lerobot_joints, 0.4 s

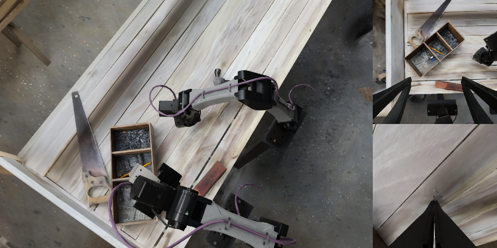R joints 31 126 87 -52 0 76, 345 -21 13, 0 0 -100, -70 -72 1, 0. L joints 12 74 90 -78 6 11, 277 270 314, 48 -1 -88, -1 -100 0, 90. Camera 162 256 1169, 15 -22 -96, -84 -55 0
{"right_j1.pos": 31.1, "right_j2.pos": 125.8, "right_j3.pos": 87.4, "right_j4.pos": -51.8, "right_j5.pos": 0.1, "right_j6.pos": 75.5, "right_grip.pos": 0, "left_j1.pos": 12.1, "left_j2.pos": 74.4, "left_j3.pos": 90.4, "left_j4.pos": -78.2, "left_j5.pos": 6.1, "left_j6.pos": 10.9, "left_grip.pos": 100}

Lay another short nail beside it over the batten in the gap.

{"right_j1.pos": 31.1, "right_j2.pos": 117.4, "right_j3.pos": 87.5, "right_j4.pos": -52.2, "right_j5.pos": -0.1, "right_j6.pos": 76.0, "right_grip.pos": 0, "left_j1.pos": 12.1, "left_j2.pos": 74.4, "left_j3.pos": 90.4, "left_j4.pos": -78.2, "left_j5.pos": 6.1, "left_j6.pos": 10.9, "left_grip.pos": 100}
